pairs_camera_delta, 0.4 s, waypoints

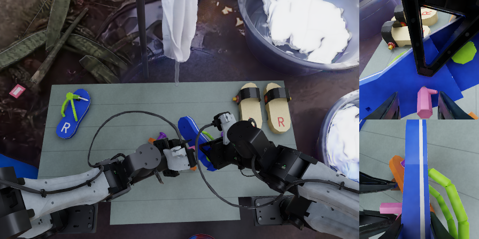R 74 76 652, -61 -7 79, 78 -20 59, 20. L 27 81 657, 79 -25 56, 30 95 0, 37. Camera 883, 2 -31 -95

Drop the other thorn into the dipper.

R: position x=+0 y=+0 z=+0 rotation rx=+0.1 ry=+0.0 rz=+0.1 grip=-20 | L: position x=+0 y=+2 z=+3 rotation rx=-1.0 ry=+0.1 rz=+0.0 grip=-1
